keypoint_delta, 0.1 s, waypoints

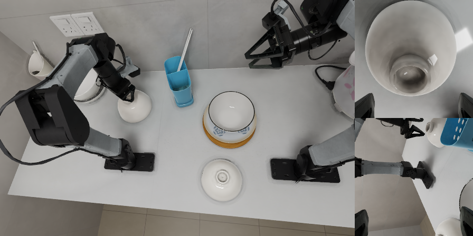R 132 423 342, -94 35 -8, 30 89 33, 88. L -311 600 383, 0 100 -3, 78 -1 -63, 78. Camera 727, -15 90 40, 99 16 0

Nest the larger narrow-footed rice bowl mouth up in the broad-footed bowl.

R500499499500502502501501503 L499514503503503504497499511
